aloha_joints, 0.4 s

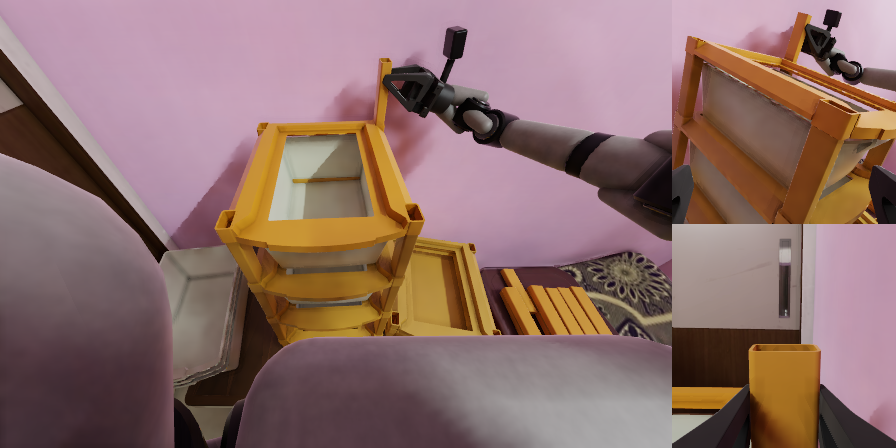R joints -57 38 -51 -72 87 -15 -76, 588 -41 583, -4 94 33, 100 4 1, 33. L joints -71 124 -118 -114 101 -46 -82, 239 333 475, 73 -67 14, -67 -68 29, 89. Torso joints 418. Base. Camera 64 59 721, 69 1 -72, 0 -100 -1
[-1.232, 2.156, -2.068, -1.983, 1.765, -0.807, -1.435, 0.99, -1.002, 0.662, -0.893, -1.265, 1.527, -0.270, -1.329, 0.36, 0.418, 0.000, 0.000, 0.000]

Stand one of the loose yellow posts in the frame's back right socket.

[-1.232, 2.156, -2.068, -1.983, 1.765, -0.807, -1.435, 1.00, -0.999, 0.662, -0.893, -1.264, 1.527, -0.270, -1.330, 0.58, 0.418, 0.000, 0.000, 0.000]
